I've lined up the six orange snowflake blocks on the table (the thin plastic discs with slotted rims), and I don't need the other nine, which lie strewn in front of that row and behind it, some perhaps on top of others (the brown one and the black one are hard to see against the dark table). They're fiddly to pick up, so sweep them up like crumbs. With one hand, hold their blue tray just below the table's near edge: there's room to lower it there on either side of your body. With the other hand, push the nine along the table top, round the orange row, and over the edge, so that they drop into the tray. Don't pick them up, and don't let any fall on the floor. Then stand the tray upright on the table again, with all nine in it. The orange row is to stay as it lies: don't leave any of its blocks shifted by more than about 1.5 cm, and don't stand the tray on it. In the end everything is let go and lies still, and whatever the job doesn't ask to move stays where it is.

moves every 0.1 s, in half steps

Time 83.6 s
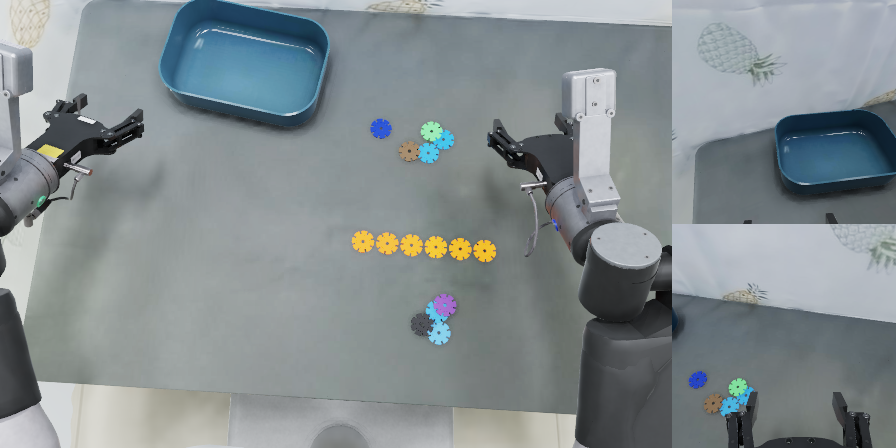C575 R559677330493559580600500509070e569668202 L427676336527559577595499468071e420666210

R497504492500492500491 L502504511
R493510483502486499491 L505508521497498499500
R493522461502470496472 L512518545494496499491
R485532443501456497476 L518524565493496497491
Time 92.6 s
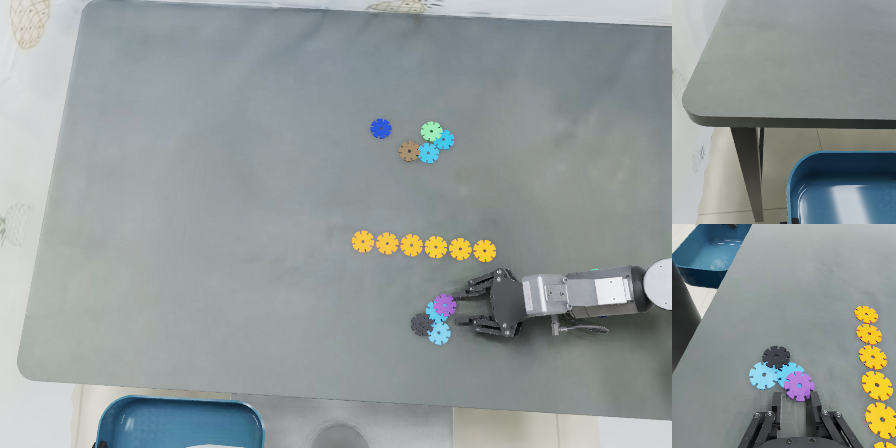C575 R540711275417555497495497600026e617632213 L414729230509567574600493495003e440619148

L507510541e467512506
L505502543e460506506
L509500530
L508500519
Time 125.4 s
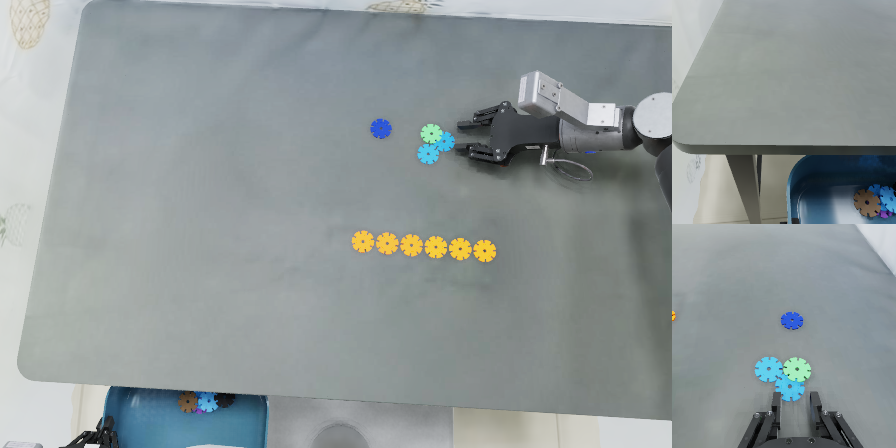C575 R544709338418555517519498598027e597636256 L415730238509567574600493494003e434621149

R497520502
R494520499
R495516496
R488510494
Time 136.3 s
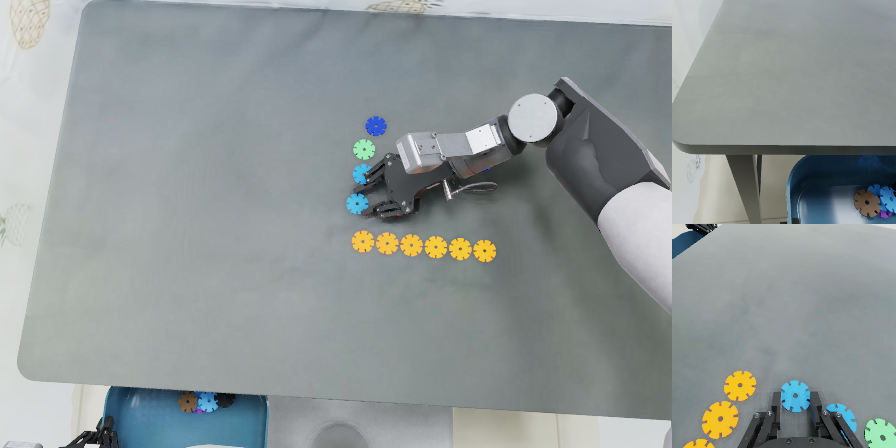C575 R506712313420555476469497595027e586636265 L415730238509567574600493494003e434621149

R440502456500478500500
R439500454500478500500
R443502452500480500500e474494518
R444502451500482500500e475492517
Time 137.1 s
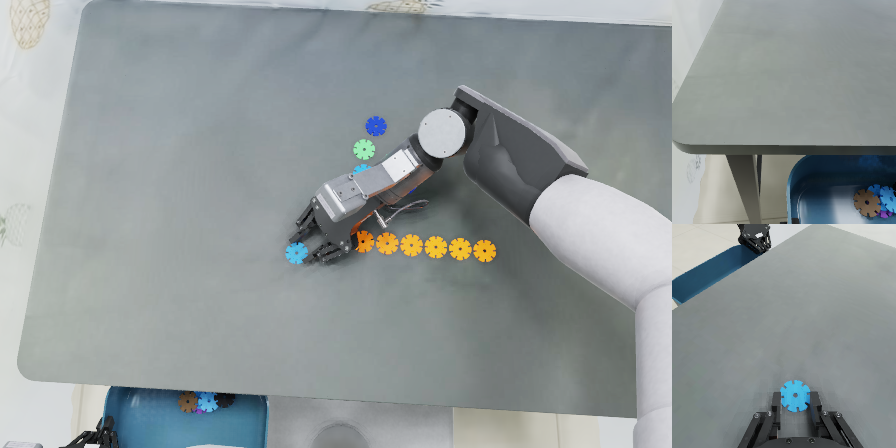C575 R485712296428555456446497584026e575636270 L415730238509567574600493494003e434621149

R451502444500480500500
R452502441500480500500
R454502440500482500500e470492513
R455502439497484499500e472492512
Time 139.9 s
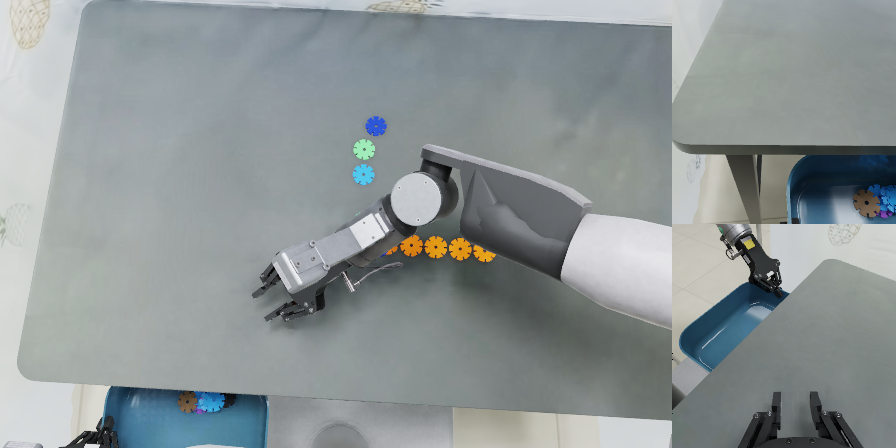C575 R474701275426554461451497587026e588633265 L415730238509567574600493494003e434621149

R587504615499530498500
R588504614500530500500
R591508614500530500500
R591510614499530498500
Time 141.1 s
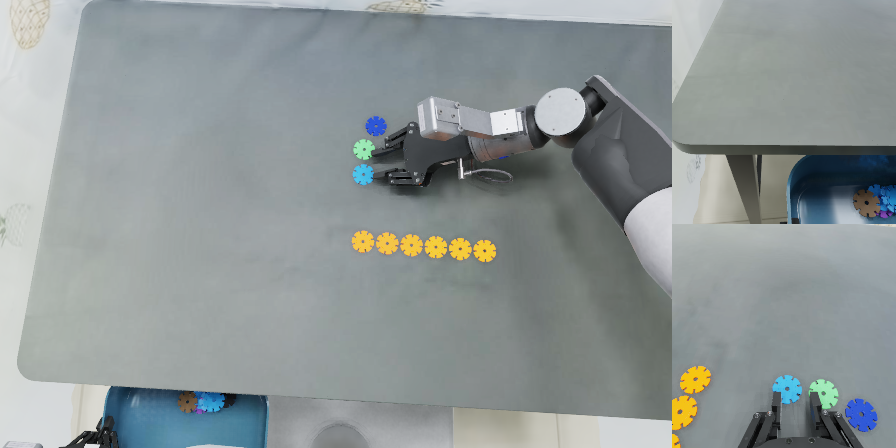C575 R513708327416554497495497600026e591635262 L415730238509567574600493494003e434621149

hold
hold
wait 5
R496510498500494500500
R494520495499490498500
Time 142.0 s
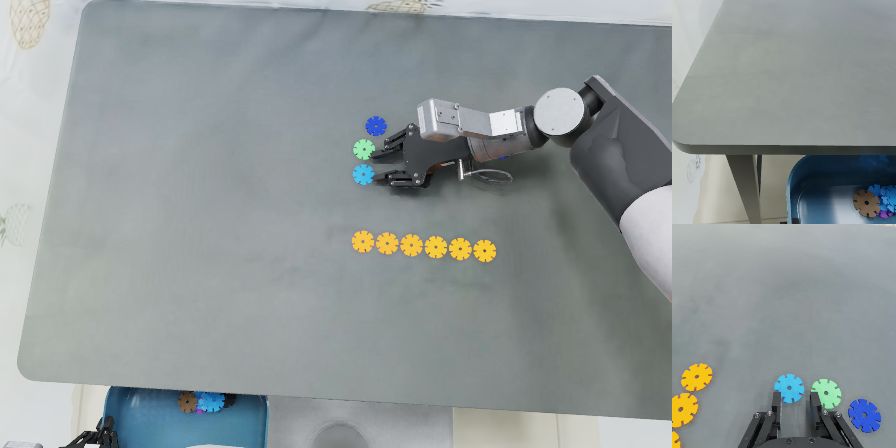C575 R513709326416554496493497600026e590635262 L415730238509567574600493494003e434621149

R493518497499494498500
R496514498
R491506494
R482504488500496500500
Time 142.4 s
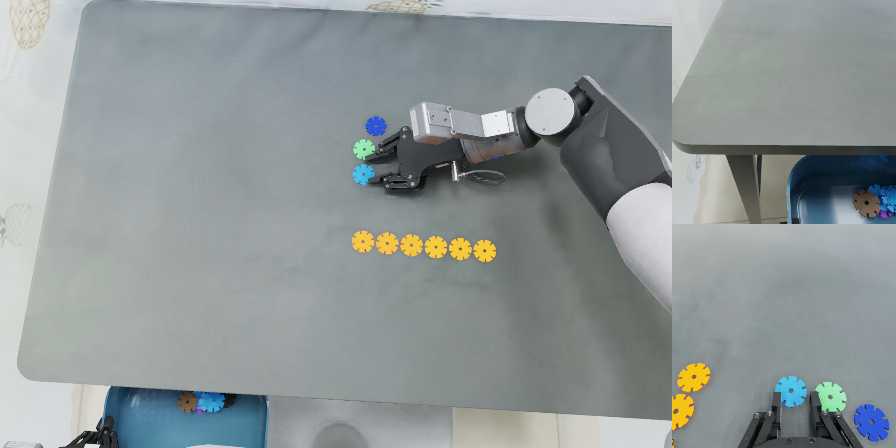C575 R511712326416554493490497599026e586636264 L415730238509567574600493494003e434621149

R470500482500490500500
R464500479500486500500
R452500470502480499500
R445500465502478499500
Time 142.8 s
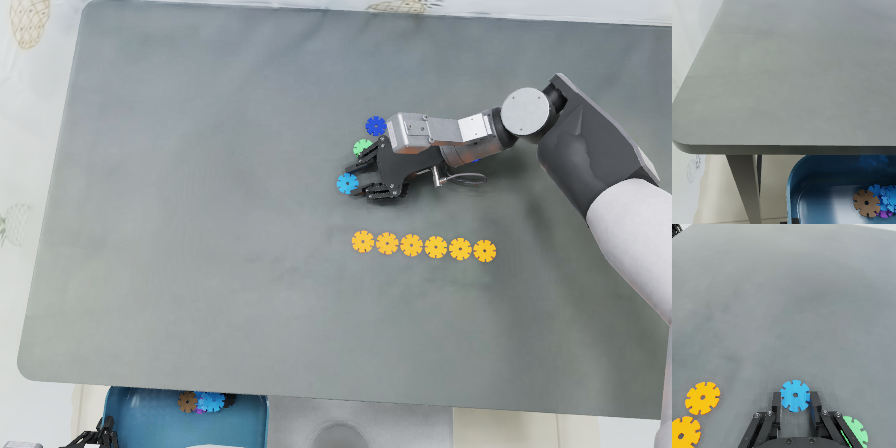C575 R503712320417554484480497598026e582637266 L415730238509567574600493494003e434621149

R441500460499478498500
R441500460499478498500
R443500459500480500500
R443500457500480500500
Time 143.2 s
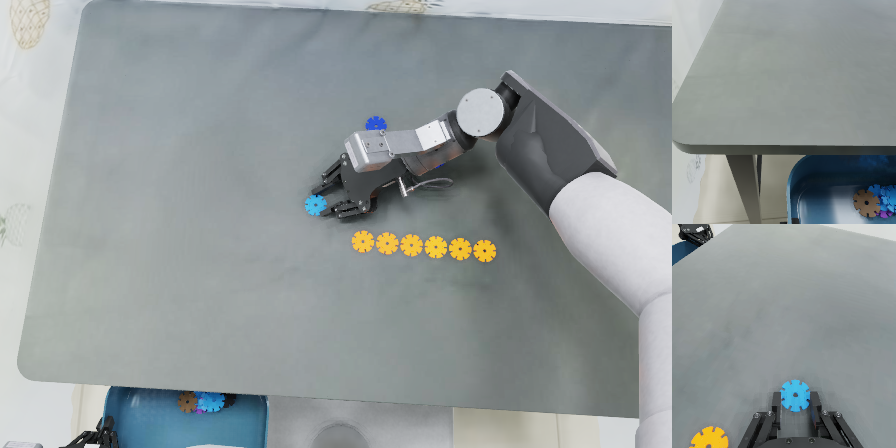C575 R491712312421554472466498594026e576637269 L415730238509567574600493494003e434621149

R447500451502480499500e476492514
R446500450502480499500e476492514
R449502448502478499500
R449502448500478500500
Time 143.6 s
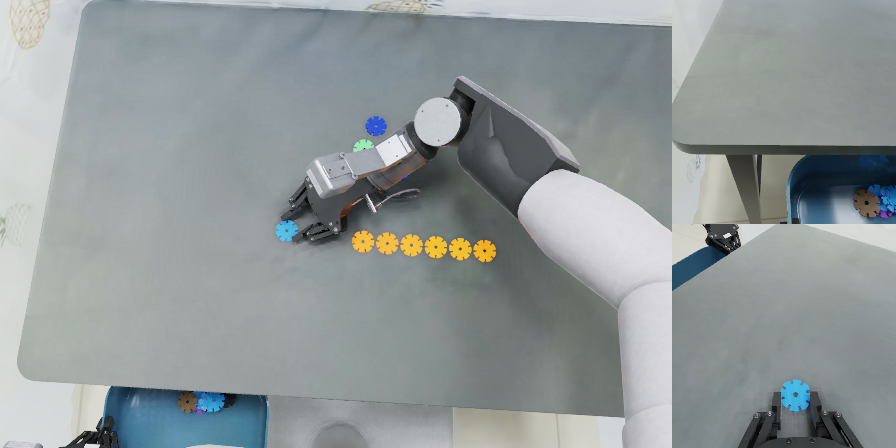C575 R482712304425555463455497589026e571637271 L415730238509567574600493494003e434621149

R451502444500478500500
R454502444500480500500
R455502441500484500500
R455502439500488500500
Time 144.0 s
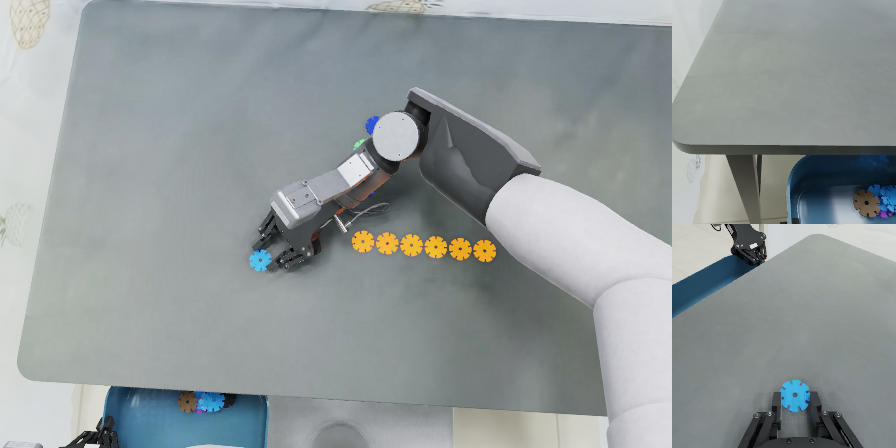C575 R471712292430554453443497582026e565638272 L415730238509567574600493494003e434621149

R457500437500486500500e486494507
R458502436499484498500e480492509
R461502440501484497500
R461502440502484499500
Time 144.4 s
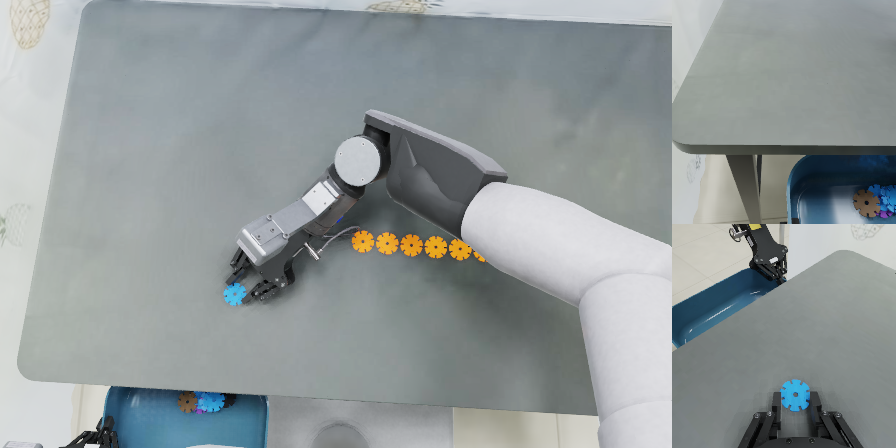C575 R463712280435554447435498576026e561638272 L415730238509567574600493494003e434621149

R461502437500486500500
R462500434500488500500
R463502433500492500500
R466502433
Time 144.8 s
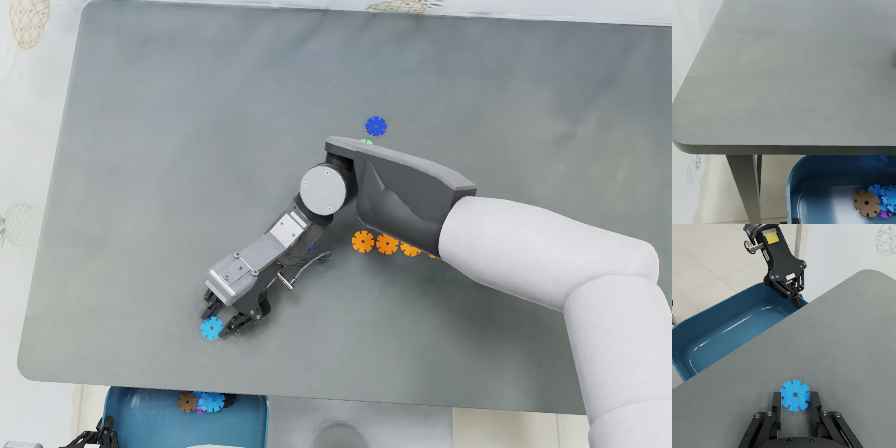C575 R455712268439555443431497572026e558639272 L415730238509567574600493494003e434621149

R468502432
R467500431
R467500431
R468502430
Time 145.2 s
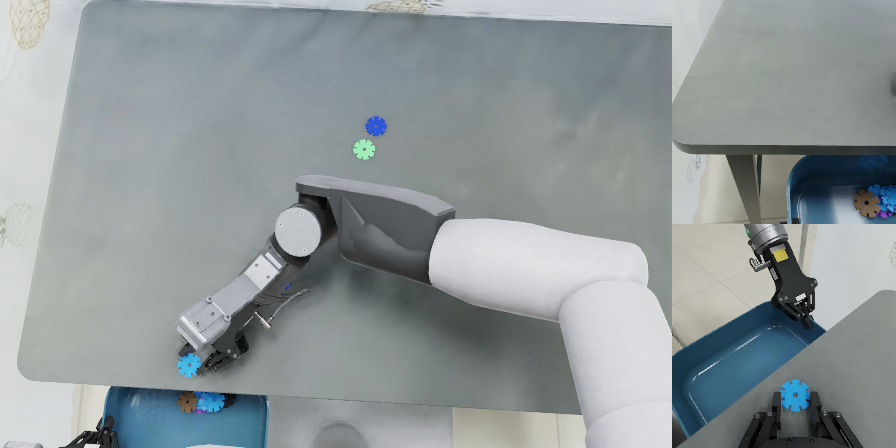C575 R448712255439555443431497572026e557641270 L415730238509567574600493494003e434621149

R471502437e495524482
R475502442e495526482
R479496456500500500509
R487494467500500500509
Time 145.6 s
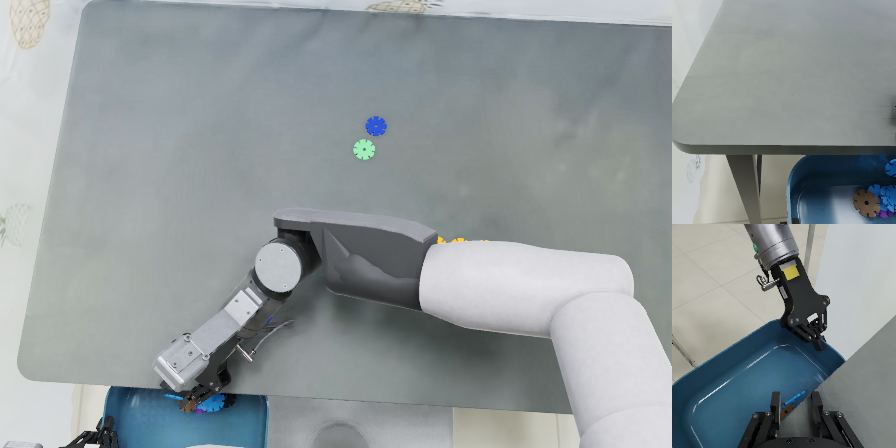C575 R443711246439555443430497572031e557644268 L415730238509567574600493494003e434621149

R496486488500502500505
R506484501
R528472534500510500495
R545462561500518500495
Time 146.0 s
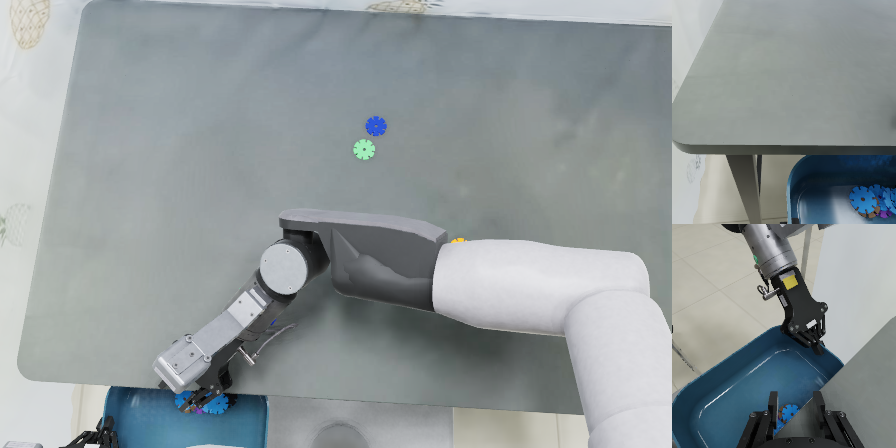C575 R446707248437554445433498575031e562643268 L415730238509567574600493494003e434621149

R570468595502530499493
R587474612503536501500e609484478
R600486623502538499500e607488468
R597494620500538500500
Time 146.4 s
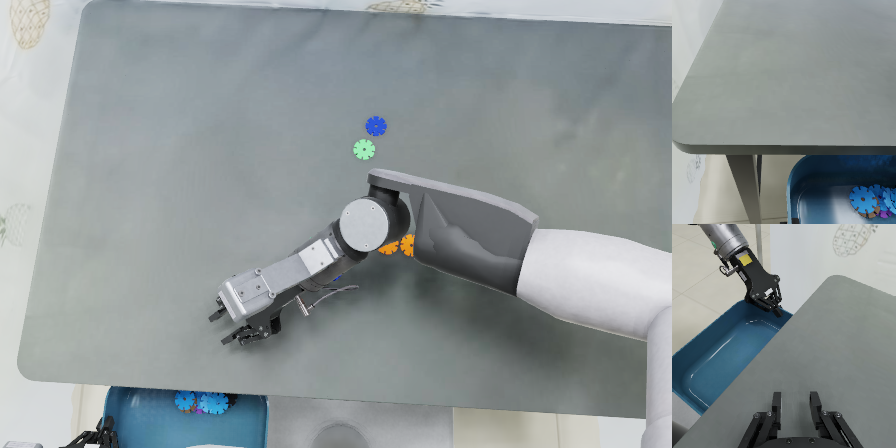C575 R460702267426554460450497587026e579640266 L415730238509567574600493494003e434621149

R597500620500538500500
R598502622500540500500
R600502623501540497500
R600504623501540497500
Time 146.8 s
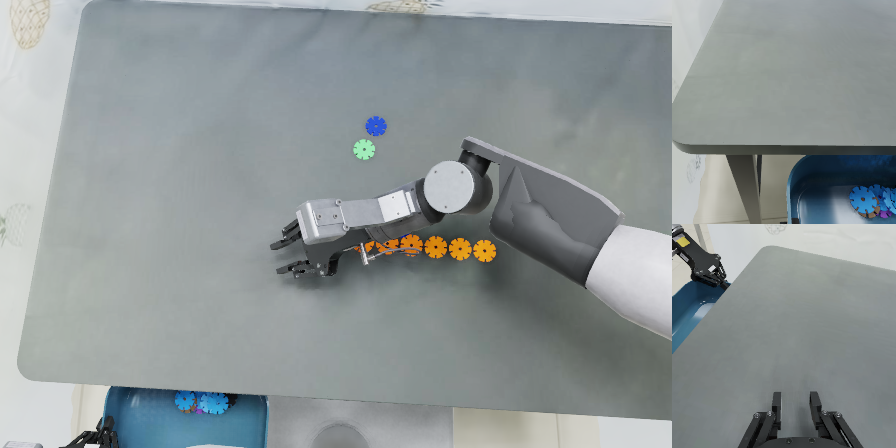C575 R478702291418554480475498597026e593636260 L415730238509567574600493494003e434621149

R598504624502540499500e536498468
R600506623502540499500e528502471
R598516617499538498500
R597522615499538498500
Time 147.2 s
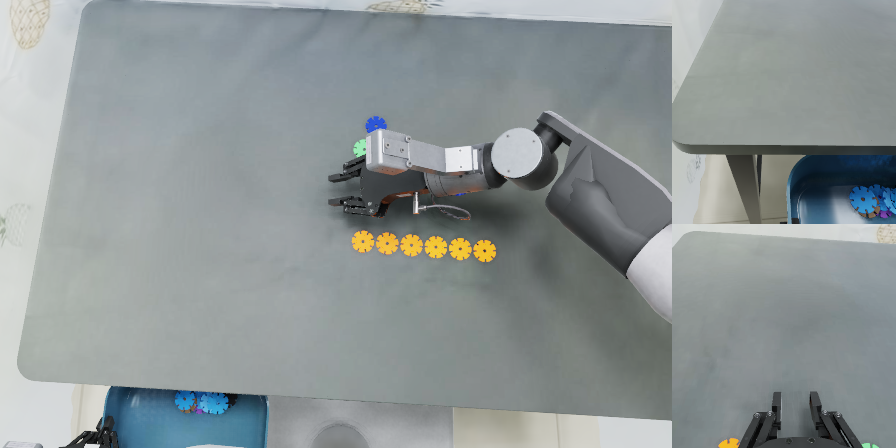C575 R499703318416554506505498600026e598635255 L415730238509567574600493494003e434621149

R586528603500534500500
R577532590502530499500
R550526562499520498500
R529516538499512498500
